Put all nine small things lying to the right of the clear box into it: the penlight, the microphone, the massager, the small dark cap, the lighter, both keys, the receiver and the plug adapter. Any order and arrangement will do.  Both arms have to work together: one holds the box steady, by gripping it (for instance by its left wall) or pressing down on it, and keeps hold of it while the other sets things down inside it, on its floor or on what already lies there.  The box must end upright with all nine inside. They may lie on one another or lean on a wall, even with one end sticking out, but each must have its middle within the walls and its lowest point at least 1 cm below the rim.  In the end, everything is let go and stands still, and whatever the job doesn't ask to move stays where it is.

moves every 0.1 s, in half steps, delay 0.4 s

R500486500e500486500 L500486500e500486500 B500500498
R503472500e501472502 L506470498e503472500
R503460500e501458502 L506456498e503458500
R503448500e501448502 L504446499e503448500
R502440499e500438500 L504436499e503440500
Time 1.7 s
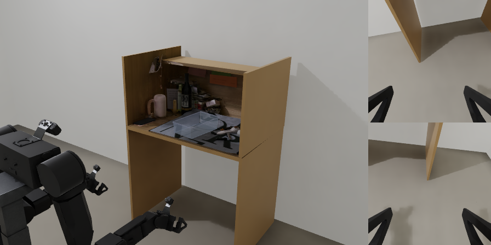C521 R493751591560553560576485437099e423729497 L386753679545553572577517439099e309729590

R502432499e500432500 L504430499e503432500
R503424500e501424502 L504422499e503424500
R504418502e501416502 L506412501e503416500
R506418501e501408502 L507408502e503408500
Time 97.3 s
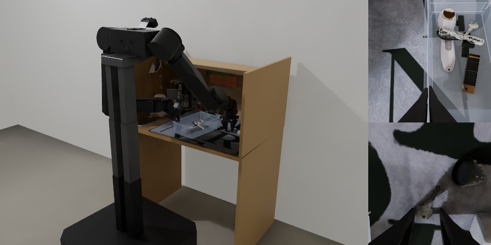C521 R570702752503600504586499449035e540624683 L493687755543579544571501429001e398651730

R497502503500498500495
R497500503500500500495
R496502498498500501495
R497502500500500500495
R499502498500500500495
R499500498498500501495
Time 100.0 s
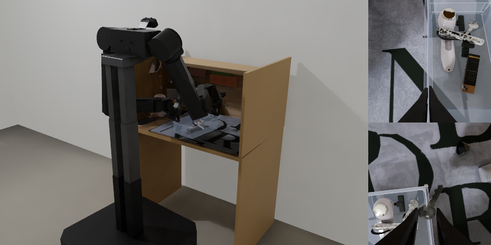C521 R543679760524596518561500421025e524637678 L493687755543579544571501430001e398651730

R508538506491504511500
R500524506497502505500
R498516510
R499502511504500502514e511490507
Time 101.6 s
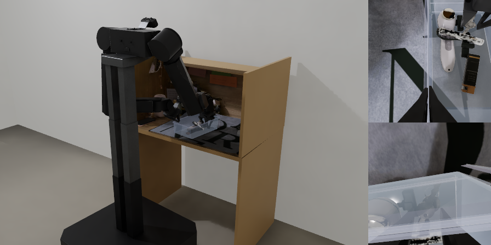C521 R536699762502600501558500418036e522636689 L493687755543579544571501430001e398651730

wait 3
R498476501
R498452501
R510422505516498479500
R519400507529498460500
R527412501530496464514e528494452
R539438493522496470514e532488457
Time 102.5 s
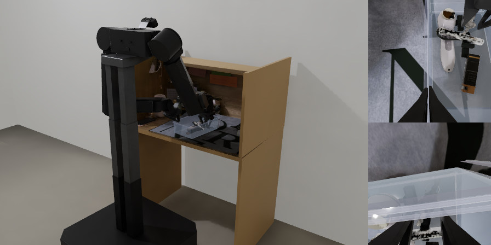C521 R535696761500600500557500418036e523636688 L493687755543579544571501430001e398651730

R589466487511500480508
R620488489508502488500
R638498489505504493500
R650504485502508490500
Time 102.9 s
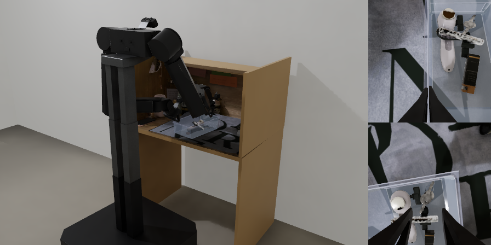C521 R542679762525595518558500419048e528634681 L493687755543579544571501429001e398651730

R648512482501508492500
R640520482500508494500
R605550481499508496500
R567578480499508498500
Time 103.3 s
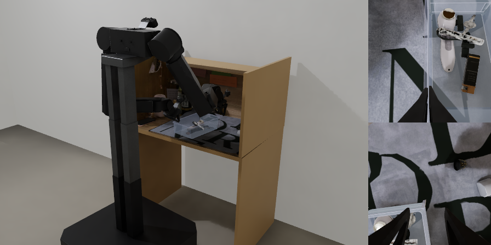C521 R562677762531592524560501420049e534631677 L493687755543579544571501429001e398651730

R520584483495506504500
R494570490492504507500
R482536507
R486512512
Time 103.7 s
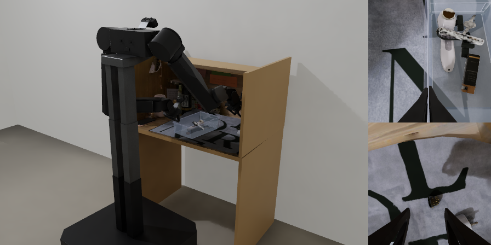C521 R587682761538588528559500419049e540625679 L493687755543579544571501429001e398651730

R493500511
R493498511
R493498511
R493498511
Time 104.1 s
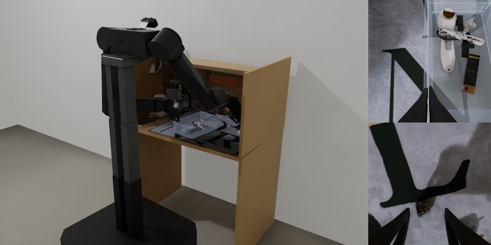C521 R588693757537590523557498418049e539626681 L493687755543579544571501430001e398651730

R493500511
R494500508
hold
hold
hold
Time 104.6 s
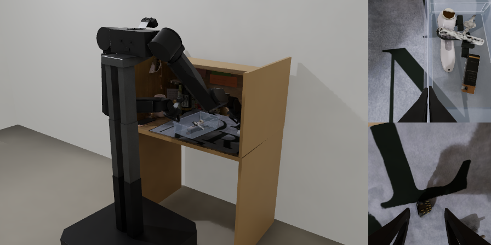C521 R588693758537590524557498418049e539626682 L493687755543579544571501430001e398651730

R500510500501488502500
R500522500501476502500
R510518487497486497500
R516516479495490497500
R514514483497486497500
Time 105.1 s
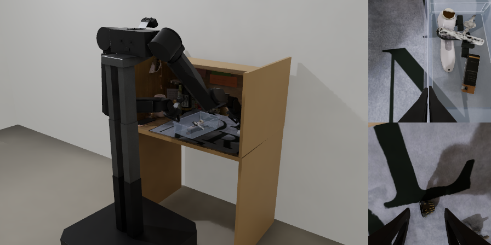C521 R586693761534590527561501421049e538626682 L493687755543579544571501430001e398651730

R514516483496486498500
R516514481496490498500
R516514481496496498500
R510518481
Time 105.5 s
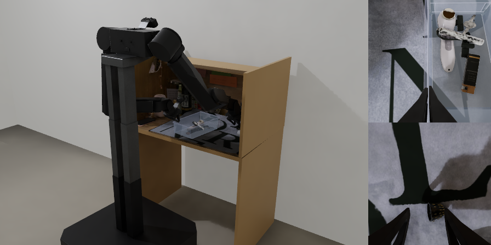C521 R585696762531590532569502428049e539625682 L493687755543579544571501430001e398651730

R511514485
R506508492
R505504493
R500500497499498498495
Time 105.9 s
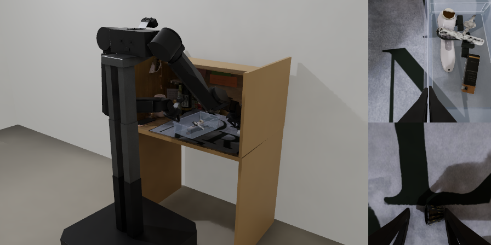C521 R586700761529590533574501432049e540624682 L493687755543579544571501430001e398651730

R500500497499498498495
R502500499499498498490
R500500497499498498490
R502498499499498498490
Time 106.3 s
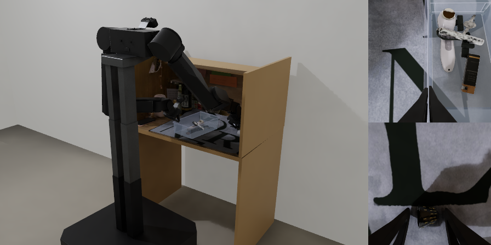C521 R587701759530590532573500432048e540624682 L493687755543579544571501430001e398651730

R502498499500498500490
R502498499500500500490
R503498497500500500490
R502498499500500500490
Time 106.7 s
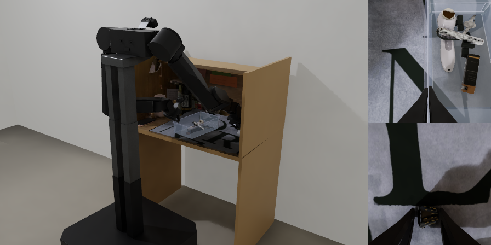C521 R587701759529590532574500432032e540624682 L493687755543579544571501430001e398651730

R503498497500500500495
R502498499500500500495
R502498499500500500495
R502498499500500500505
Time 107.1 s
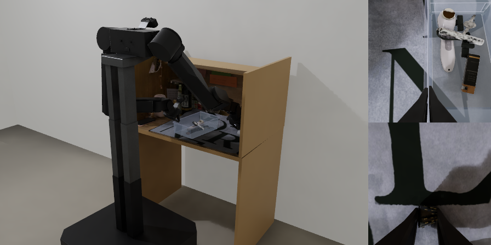C521 R587701760529590532574500433025e540624682 L493687755543579544571501430001e398651730

R503498497
hold
R503498497
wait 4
R500476500
R500454500
R490418513504500499500
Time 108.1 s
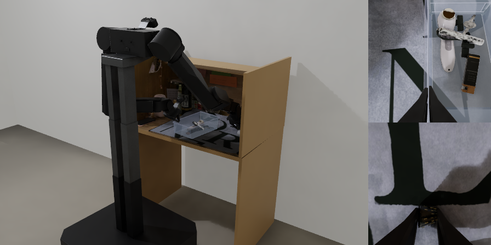C521 R587701760529590532574500433025e541624682 L493687755543579544571501430001e398651730

R475404524504502502500
R439402534505502503505
R415406533507504505500
R386444511508502503500
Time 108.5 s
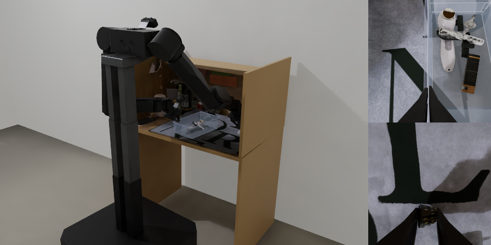C521 R588695759529591530573499432024e542623680 L493687755543579544571501430001e398651730

R369478486507504505500
R354504468504502507500
R354502468505502506500e429556458
R353496476507502508500e427552467
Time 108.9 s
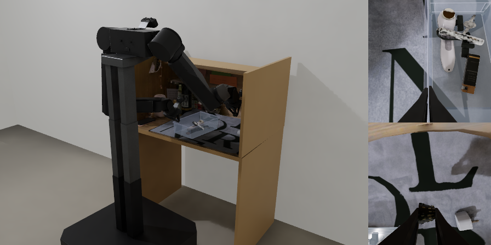C521 R579676762528591529568502427022e541625675 L493687755543579544571501430001e398651730

R346496480508502512500
R354496475507504508500
R355498472507504508500
R365526478500500518500
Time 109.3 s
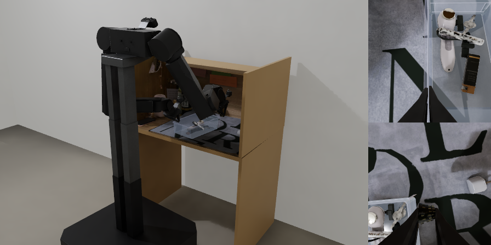C521 R553676753527592528562505422022e530634666 L493687755543579544571501429001e398651730

R382548485494498526500
R429568495485500529500
R457586500479496531500e492502525
R483572502483498520500e504498523
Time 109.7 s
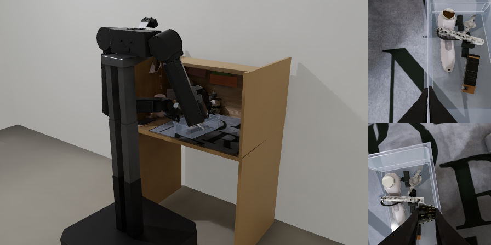C521 R532676747525593528558509419022e521641662 L493687755543579544571501429001e398651730

R504544505491500505500
R492528507
R487524503
R484522500497502505514
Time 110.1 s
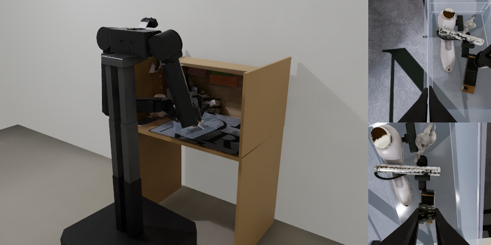C521 R519690745506598519557512419022e515643663 L493687755543579544571501429001e398651730

R485520495495502504514
R485514495497500505509e500498503
R482504500e501498504
R487502500
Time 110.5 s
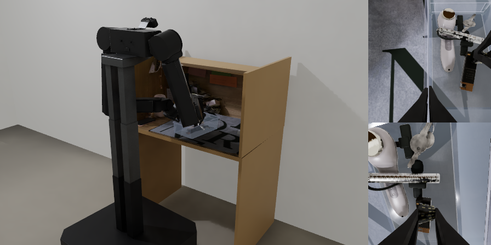C521 R521693747505598519558512419024e516643665 L493687755543579544571501430001e398651730

hold
R496500501
hold
hold
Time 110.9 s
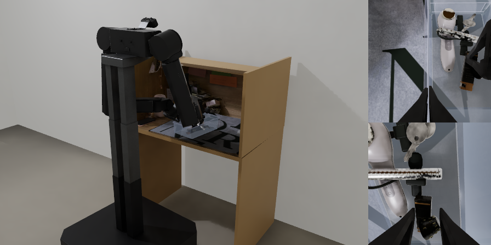C521 R519696746502599517557513419034e516643666 L493687755543579544571501430001e398651730

R497476500
R497454500
R510420505516500479500
R525400505530504461500
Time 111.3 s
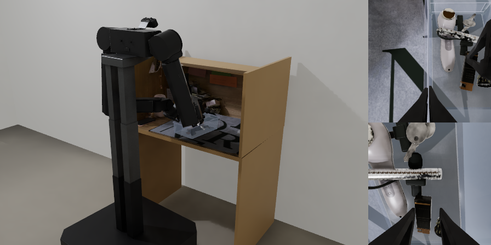C521 R519696746502599517557513419034e516643666 L493687755543579544571501430001e398651730

R540418492523512472527
R558448479514524483528e523486475
R603476475508534488515e525484484
R631490477505538493500
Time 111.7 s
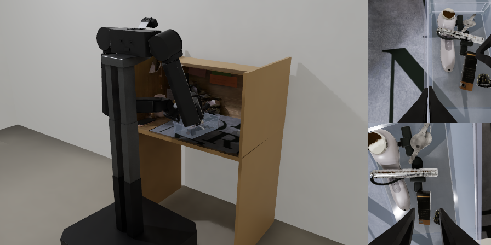C521 R522683747517595524556511418034e518642665 L493687755543579544571501430001e398651730

R643494483505544496500
R639504478503544497500
R635506476503546497500
R632508479504546499500
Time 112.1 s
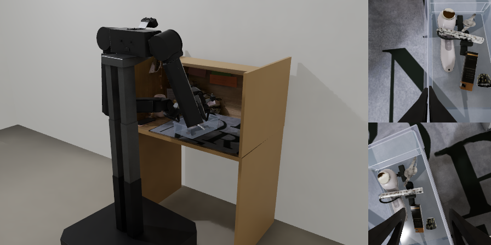C521 R534677743529592527542513410061e520641661 L493687755543579544571501430001e398651730

R626508487504544502500
R621512488504542502500
R587538491505528515500e506492547
R549564492505518527500
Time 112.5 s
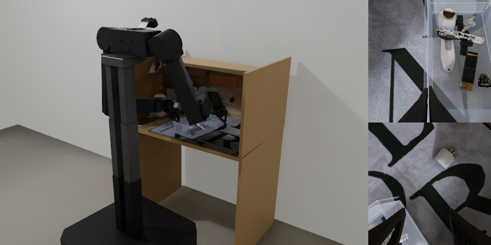C521 R563677738541589519513514402061e523639663 L493687755543579544571501430001e398651730

R510570494502510524500
R496556495499504514500
R490528506502500509500
R491510511502500506500
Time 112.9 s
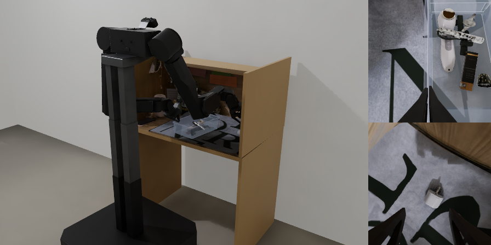C521 R586683736539591512488518402061e526637671 L493687755543579544571501430001e398651730

R495498512
R495496512
R495496512
R495496512
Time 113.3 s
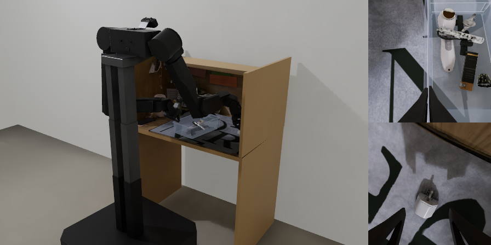C521 R586690734535593510486516402061e526637673 L493687755543579544571501430001e398651730

R496498511
R500498506
hold
hold
hold
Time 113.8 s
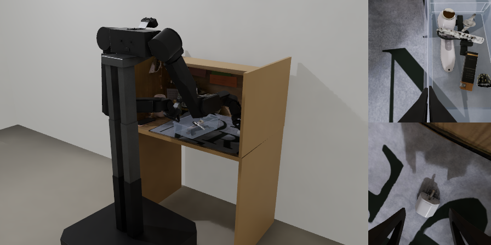C521 R586690735534593511486517402061e525637674 L493687755543579544571501430001e398651730

R500514500500512500500
R500528503500522500500
R491526508501516504500
R488522508501512504500
R499520496498516501500
R497520500500514503500
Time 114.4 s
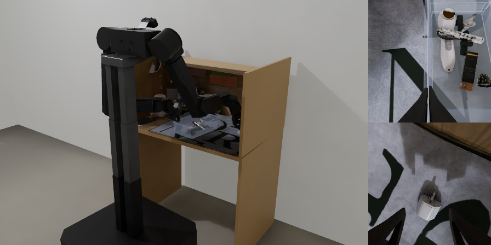C521 R587691735536593510481518403061e525637675 L493687755543579544571501430001e398651730

R494516505500510503500
R496512501498508501500
R497512500
R498512501
